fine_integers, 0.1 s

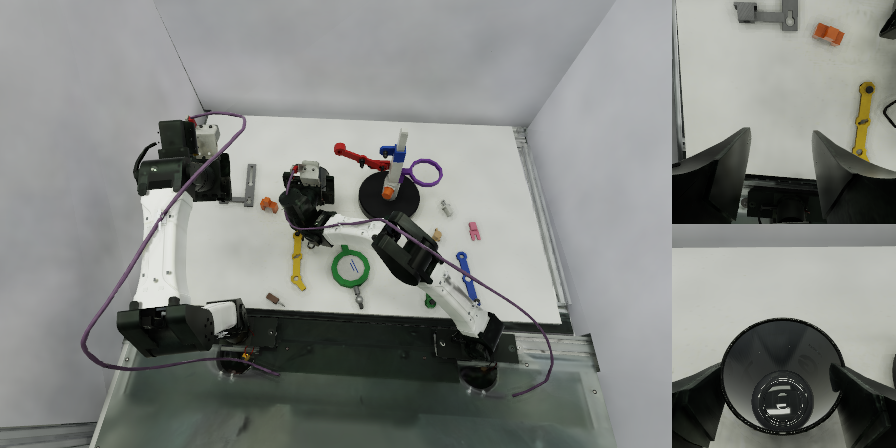R 432 140 87, 99 -8 -13, -8 -100 3, 82. L 267 348 251, 57 6 -82, 10 -100 0, 50. Camera -159 42 930, 47 3 -88, 6 -100 0
43250,13988,8659,23045,-583,20236,8216,26747,34756,25069,-29657,-1472,-9317,4994

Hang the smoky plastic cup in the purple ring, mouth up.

39167,13867,11739,23146,-770,20431,7908,26726,34751,25080,-29649,-1470,-9297,5002
